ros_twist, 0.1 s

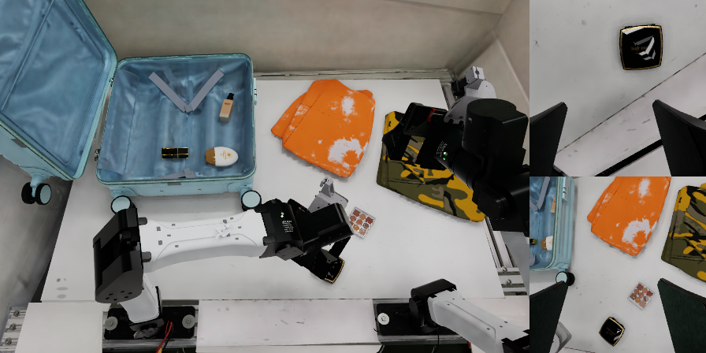R 250 -229 362, 88 19 -44, 6 -95 -30, 95. L 122 -40 138, 40 -29 -87, -61 -80 -1, 91. Camera -180 37 955, 51 1 -86, -1 -100 -1

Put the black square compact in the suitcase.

right_twist: {linear: {x: 0.000, y: 0.000, z: 0.000}, angular: {x: 0.00, y: 0.00, z: 0.00}}
right_gripper: {position: 0.095}
left_twist: {linear: {x: -0.034, y: -0.081, z: -0.096}, angular: {x: -0.03, y: -0.02, z: 0.07}}
left_gripper: {position: 0.092}
